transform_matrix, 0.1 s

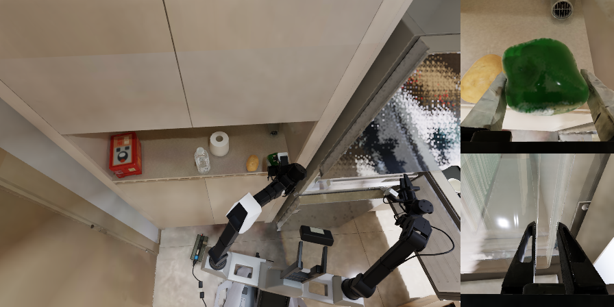R 516 -513 272, 99 13 10, -10 -1 100, 21. L 423 136 377, 87 27 -42, 29 -96 0, 73. Camera -123 249 1311, 50 10 -86, 19 -98 0
right matrix: -0.132 -0.098 0.986 0.516 0.991 -0.014 0.131 -0.513 0.001 0.995 0.099 0.272; gripper: 0.021
left matrix: 0.399 0.293 0.869 0.423 0.123 -0.956 0.266 0.136 0.909 0.001 -0.417 0.377; gripper: 0.073

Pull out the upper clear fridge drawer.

right matrix: -0.105 -0.052 0.993 0.478 0.994 -0.011 0.104 -0.525 0.005 0.999 0.053 0.270; gripper: 0.000
left matrix: 0.400 0.292 0.869 0.423 0.121 -0.957 0.265 0.135 0.908 -0.001 -0.418 0.374; gripper: 0.032
